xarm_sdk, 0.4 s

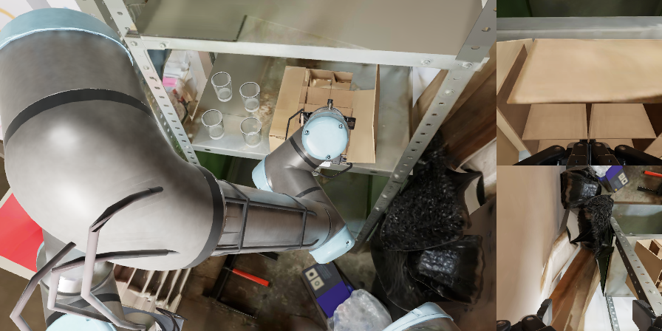R 376 -370 425, 50 0 -87, 0 100 0, 87. L 600 -22 64, 69 -1 -72, 3 100 1, 3. Camera 72 -1 751, 46 19 -87, 20 -97 -11
right.set_servo_cartesian([376.2, -369.7, 425.2, 179.9, 29.9, 179.8])
right.set_gripper_position(844)
left.set_servo_cartesian([600.1, -22.4, 63.8, 179.5, 43.8, 178.2])
left.set_gripper_position(28)

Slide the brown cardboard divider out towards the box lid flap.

right.set_gripper_position(850)
left.set_servo_cartesian([600.2, -46.0, 67.4, 180.8, 43.8, 179.1])
left.set_gripper_position(1)
